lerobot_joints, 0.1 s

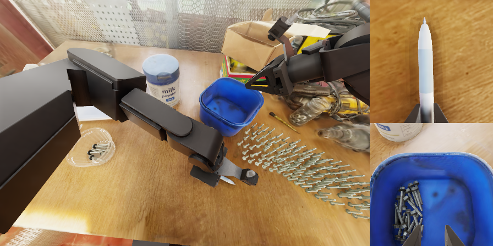R joints -58 57 54 -127 -78 -12 65, 495 -149 191, 41 52 -75, 78 -62 0, 20. L joints 70 -11 -107 125 62 4 -68, 281 -60 25, -12 -28 -95, -91 41 -1, 10. Torso joints 124. Base. Camera 218 26 410, 52 2 -85, 6 -100 1
{"right_j1.pos": -58.1, "right_j2.pos": 56.9, "right_j3.pos": 54.4, "right_j4.pos": -127.2, "right_j5.pos": -77.8, "right_j6.pos": -11.9, "right_j7.pos": 65.2, "right_grip.pos": 20, "left_j1.pos": 70.3, "left_j2.pos": -10.8, "left_j3.pos": -107.0, "left_j4.pos": 125.2, "left_j5.pos": 62.3, "left_j6.pos": 4.2, "left_j7.pos": -67.6, "left_grip.pos": 10, "t1.pos": 123.9, "forward.pos": 0.0, "left.pos": 0.0, "turn_left.pos": 0.0}

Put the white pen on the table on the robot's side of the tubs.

{"right_j1.pos": -58.1, "right_j2.pos": 56.9, "right_j3.pos": 54.4, "right_j4.pos": -127.2, "right_j5.pos": -77.8, "right_j6.pos": -11.9, "right_j7.pos": 65.2, "right_grip.pos": 20, "left_j1.pos": 69.9, "left_j2.pos": -10.8, "left_j3.pos": -107.5, "left_j4.pos": 124.6, "left_j5.pos": 61.7, "left_j6.pos": 4.0, "left_j7.pos": -67.2, "left_grip.pos": 0, "t1.pos": 123.9, "forward.pos": 0.0, "left.pos": 0.0, "turn_left.pos": 0.0}
